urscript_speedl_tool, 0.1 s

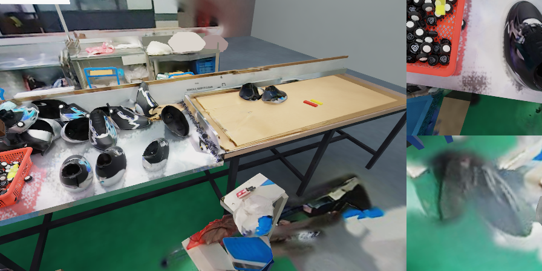R 424 965 186, -2 95 32, 100 1 3, 84. L -660 391 453, -22 89 40, 87 -1 49, 84. Base. Head 0 37. Camera 680, 0 60 80, 100 -1 0

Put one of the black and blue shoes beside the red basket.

speedl(in_tool([0.000, 0.000, 0.000, 0.00, 0.00, 0.00]), a=5) # right
rq_move(1) # right
speedl(in_tool([0.000, 0.000, 0.000, 0.00, 0.00, 0.00]), a=5) # left
rq_move(1) # left
set_base([0.047, -0.009, -0.09])
set_head([0.00, 0.00])
